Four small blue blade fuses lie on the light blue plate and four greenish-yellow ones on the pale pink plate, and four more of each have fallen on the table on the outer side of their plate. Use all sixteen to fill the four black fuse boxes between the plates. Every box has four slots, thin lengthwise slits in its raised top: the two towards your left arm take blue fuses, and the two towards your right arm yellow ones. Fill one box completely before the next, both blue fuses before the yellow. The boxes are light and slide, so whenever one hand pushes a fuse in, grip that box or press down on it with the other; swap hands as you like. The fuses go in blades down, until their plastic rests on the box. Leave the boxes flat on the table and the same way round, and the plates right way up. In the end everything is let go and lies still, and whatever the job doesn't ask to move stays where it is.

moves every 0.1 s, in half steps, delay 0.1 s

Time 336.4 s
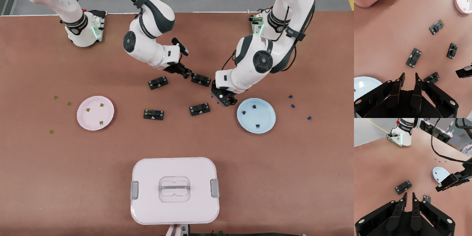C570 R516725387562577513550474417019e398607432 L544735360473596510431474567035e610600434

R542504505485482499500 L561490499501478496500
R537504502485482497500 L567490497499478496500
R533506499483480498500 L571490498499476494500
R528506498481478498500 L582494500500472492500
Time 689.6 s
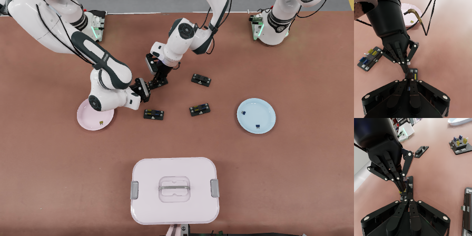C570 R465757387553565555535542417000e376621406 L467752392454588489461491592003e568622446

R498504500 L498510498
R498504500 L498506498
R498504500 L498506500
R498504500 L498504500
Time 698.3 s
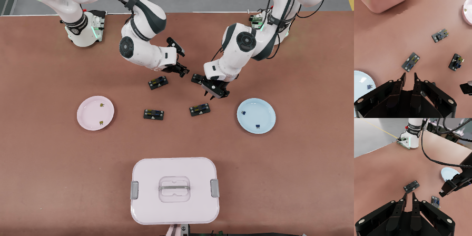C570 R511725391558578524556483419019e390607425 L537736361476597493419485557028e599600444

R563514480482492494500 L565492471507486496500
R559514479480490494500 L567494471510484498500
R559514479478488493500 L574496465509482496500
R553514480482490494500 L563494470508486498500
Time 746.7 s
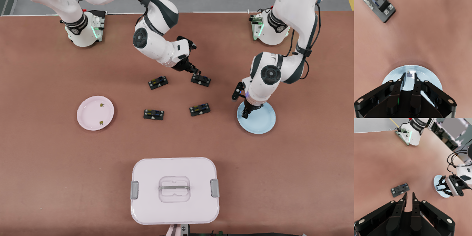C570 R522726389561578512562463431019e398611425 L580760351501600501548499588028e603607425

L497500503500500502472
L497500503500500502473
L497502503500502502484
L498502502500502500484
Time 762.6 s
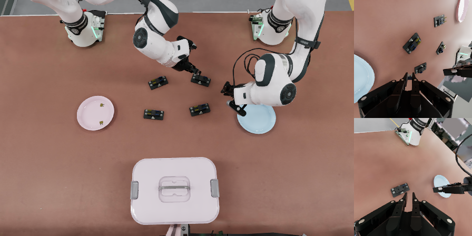C570 R523726389561579512562463431019e398611425 L551737369458579544426442534016e607605426

L456474524544460486490
L459476526546460486490
L459476526546462486490
L459476526548462485490
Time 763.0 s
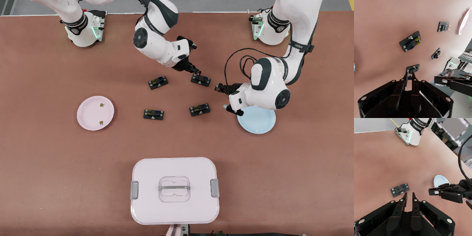C570 R523726389561579512562463431019e398611425 L543736373452572550419442506016e605607424

L458476524547464483490
L458476524549466483490
L458478524549468483490
L459478526551468480490
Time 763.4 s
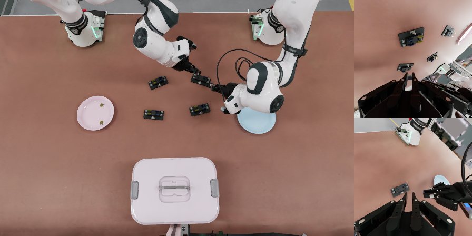C570 R523726389561579512562463431019e398611425 L535736378446563556416451476016e603610420

L461480525551470480490
L463480525551472480490
L466478522547474481490
L475478518540480485490
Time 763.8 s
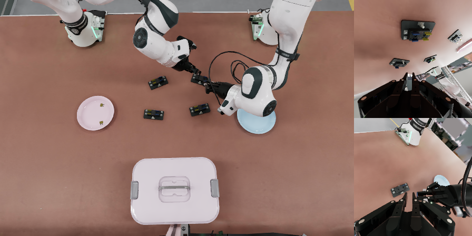C570 R523726389561579512562463431019e398611425 L529737382443556560418464456016e600613418

L481476515536484486490
L486474511536486486490
L488472511534486486490
L492472508528490490490
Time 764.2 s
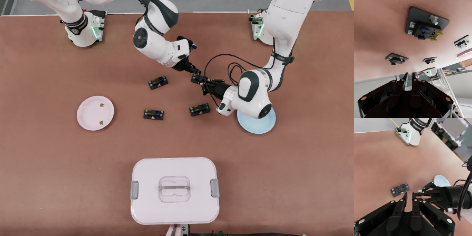C570 R523726389561579512562463431019e398611425 L525738384440550563421477444016e599616415

L492474508534488486490
L492474510540486485490
L494474508536488486490
L497476505532490487490
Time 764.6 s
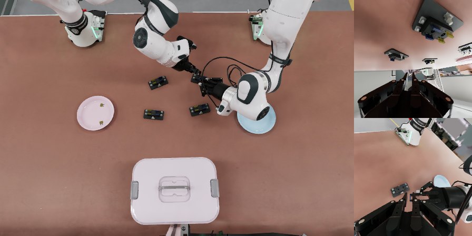C570 R523726389561579512562463431019e398611425 L523738386438543566425491435016e598619413

L497474505528492488490
L498472502521496491490
L500470502515498495490
L502468502511500495490
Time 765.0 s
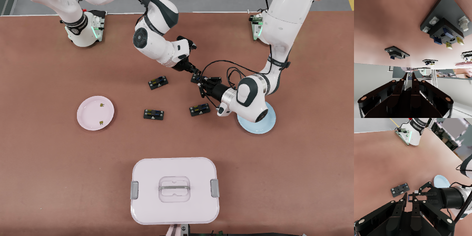C570 R523726389561579512562463431019e398611425 L522739387437540567427499432016e597620412

L504468501510500498490
L506468501510500498490
L506468501510500498490
L506470501509502496490
L504470501507502496490
L504470501507502496490
L505470503507502496490
L507470503507502496490
L507470503507502496490
L507470503507502496490
L507470503507502496490
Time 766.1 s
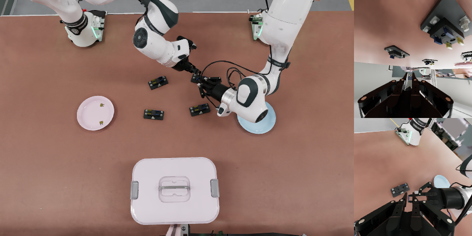C570 R523726389561579512562463431019e398611425 L522738387437539567427500431016e598621412

L506474501505502497490
L508480500
L511486502
L511490504
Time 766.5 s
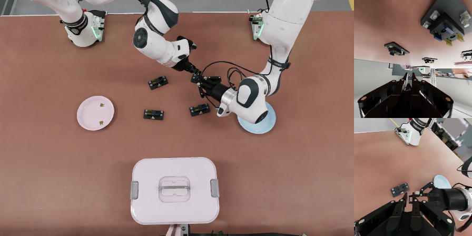C570 R523726389561579512562463431019e398611425 L522736386437538568428502431016e598621411

L512492506
L512494506
L512494506
L512496506
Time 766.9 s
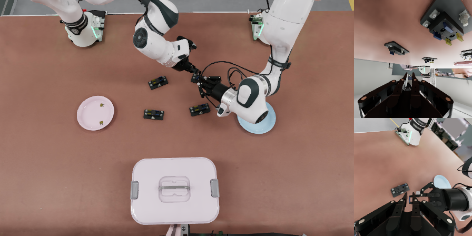C570 R523726389561579512562463431019e398611425 L522735386437537568428502431016e598620412

L512496506
L512496506
L512496506
L512496506
L512496506
L510496506
L505498505
L503500505
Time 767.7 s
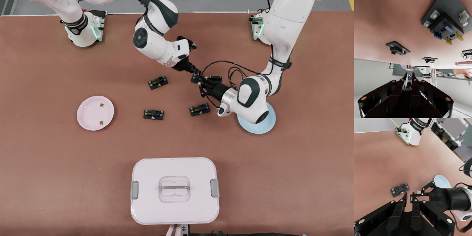C570 R523726389561579512562463431019e398611425 L523734386438538568427503432016e598620412

L503502505
L504502507
L504502507
L501502506
L501502506
L501502504
L501502504
L501502504
L501502504
L501502504
R502506498 L501502504
R503512493
R502518491
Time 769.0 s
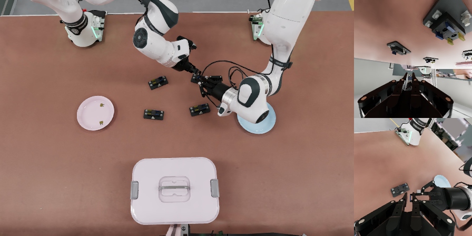C570 R522726389561579512562463431019e398611425 L523735386438538568427503432016e598620412

R505522493
R508524492
R511526493
R513522493
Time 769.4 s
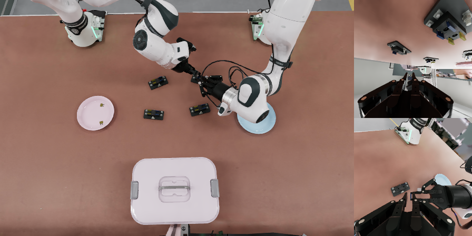C570 R522728388560579512561464430019e398612424 L523734387438538568427503432016e598620412

R511518493
R511514493
R508510492
R506508492496496499500
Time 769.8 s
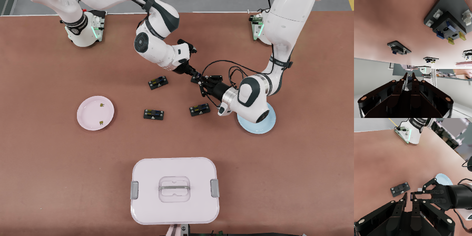C570 R523730388560579513561465429019e399613423 L523734387438538569427503432016e598620412

R506508492496496499500
R505508495496496499500
R505508497496496499500
R505508497496496499500
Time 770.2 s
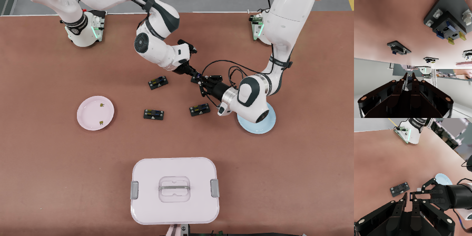C570 R523730387561579513561465429019e399614422 L523735387438539568427503432016e598620412

R505508497496496499500
R505508497496496499500
R505508497496496499500
R505508497
R503506495
R503504497
hold
